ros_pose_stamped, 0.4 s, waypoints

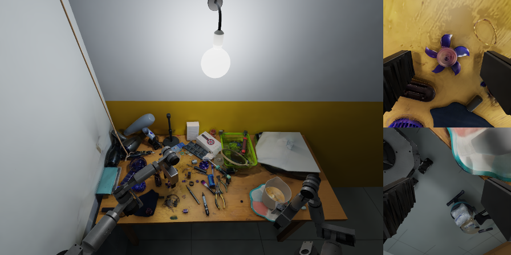R 281 -448 115, 0 1 -100, 66 -75 0, 72. L 523 133 43, -1 0 -100, -82 -57 1, 72. Camera -89 16 1133, 70 -1 -71, 1 -100 2
right_pose: {position: {x: 0.2808, y: -0.4479, z: 0.1147}, orientation: {x: -0.935, y: -0.354, z: -0.003, w: 0.003}}
right_gripper: {position: 0.0719}
left_pose: {position: {x: 0.5231, y: 0.1329, z: 0.0430}, orientation: {x: 0.887, y: -0.462, z: -0.002, w: 0.002}}
left_gripper: {position: 0.0716}

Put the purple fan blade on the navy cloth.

right_pose: {position: {x: 0.2807, y: -0.4476, z: 0.1146}, orientation: {x: -0.935, y: -0.354, z: -0.004, w: 0.003}}
left_pose: {position: {x: 0.5214, y: 0.1342, z: 0.0123}, orientation: {x: 0.887, y: -0.462, z: -0.002, w: 0.001}}
left_gripper: {position: 0.0720}
